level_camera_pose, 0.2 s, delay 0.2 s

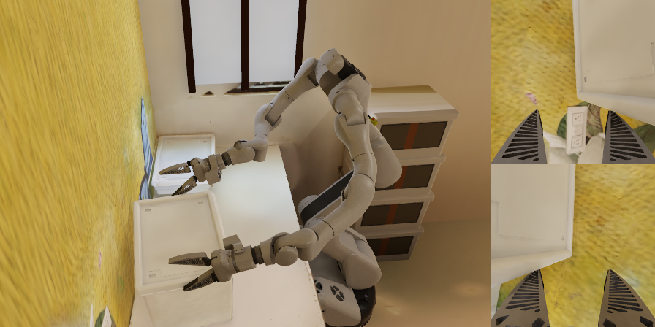R -309 1041 1373, -91 28 -30, -26 -96 -9, 118. L -204 1037 907, -96 27 -7, 27 96 1, 117. Camera 1377, 0 56 83, 100 0 0
R423760593409528470474404491118 L449759477404527493527596501117

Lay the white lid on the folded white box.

R425760588409528468474404491119 L448761481404528494528596502118
